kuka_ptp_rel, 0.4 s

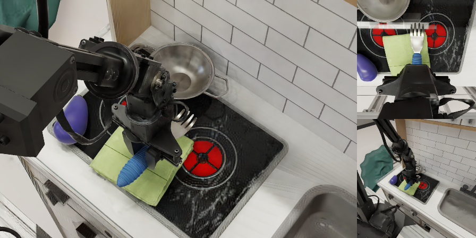R joints 13 11 44 1 35 12, 230 55 56, 0 -1 -100, 2 -100 1, 22. Camera 23 -169 653, 38 32 -86, 64 -76 0

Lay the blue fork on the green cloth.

PTP_REL {A1 6.07, A2 1.51, A3 0.84, A4 -0.48, A5 -3.30, A6 1.11}
GRIP(0.0)
